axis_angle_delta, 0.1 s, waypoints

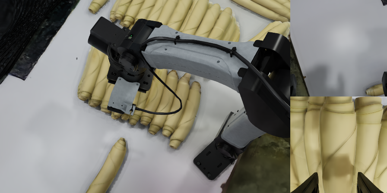R 288 -135 72, 14 9 -99, 81 56 16, 46. L 276 277 296, 45 0 -89, 3 -100 2, 98. Camera 61 9 796, 22 -20 -95, -66 -75 0

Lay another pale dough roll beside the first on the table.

right position: -0.1 0.1 -0.6; rotation: 0.51 -0.18 -0.84 0.9; gripper: 4.7
left position: 0.0 0.0 0.0
